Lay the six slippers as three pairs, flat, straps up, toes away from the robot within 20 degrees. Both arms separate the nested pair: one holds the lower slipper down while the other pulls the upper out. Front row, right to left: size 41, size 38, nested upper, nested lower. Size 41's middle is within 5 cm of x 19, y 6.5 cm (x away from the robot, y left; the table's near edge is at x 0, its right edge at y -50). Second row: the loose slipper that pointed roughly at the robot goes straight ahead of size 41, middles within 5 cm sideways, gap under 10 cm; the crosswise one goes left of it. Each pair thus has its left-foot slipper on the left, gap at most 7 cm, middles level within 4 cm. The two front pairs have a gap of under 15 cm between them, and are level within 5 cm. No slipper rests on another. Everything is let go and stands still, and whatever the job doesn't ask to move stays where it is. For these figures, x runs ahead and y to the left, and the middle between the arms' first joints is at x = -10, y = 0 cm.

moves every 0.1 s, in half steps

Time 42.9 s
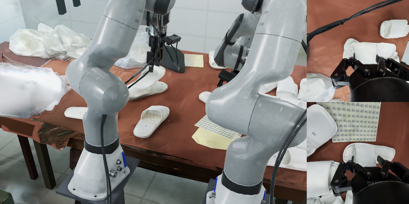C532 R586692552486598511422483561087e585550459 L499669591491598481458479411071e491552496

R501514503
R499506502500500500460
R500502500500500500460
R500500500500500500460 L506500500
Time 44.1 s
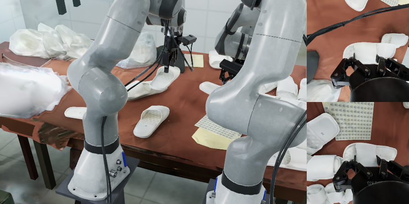C532 R586678553487599511422483561072e581544452 L519669588491598482458480411071e496555494

R500438496 L544502498
R499432497 L546502497
R499430497 L546500497
R502444479499492502490 L553502498
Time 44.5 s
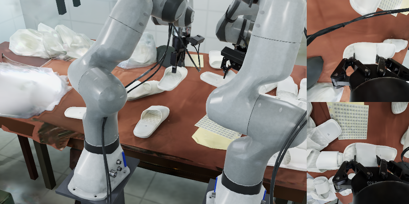C532 R586666553487598511422483561072e578539446 L527669588491598482458480411071e499556495

R508462460499486502490 L562502497
R513480441500482500490 L569506495
R514492432500478500490 L568510493
R511500429500478500490 L564514496
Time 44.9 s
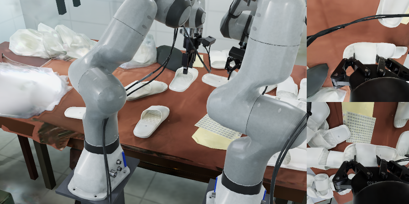C532 R589661540485599508414483548072e573535437 L542670586491598482458480411071e504561495

R515498431502478501490 L564516496
R513496430502478501490 L562526497
R513496430500478500490 L560532496
R512498444500482500490 L551544497
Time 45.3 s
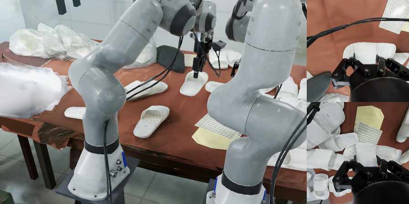C532 R592661527484598506407483533072e569532429 L554676585491598482458480411071e508568497

R509496461500488500490 L539546499
R505498478 L522532500
R502498490 L512528503
R499498497 L508528501
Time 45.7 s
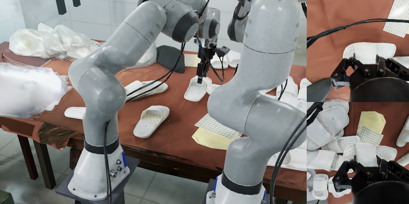C532 R593661523483598505406483529072e567531427 L558683585491598482458479411071e511574499

R499498497 L508536501
R500498496 L506526500
R500498496 L504514501
L504512501
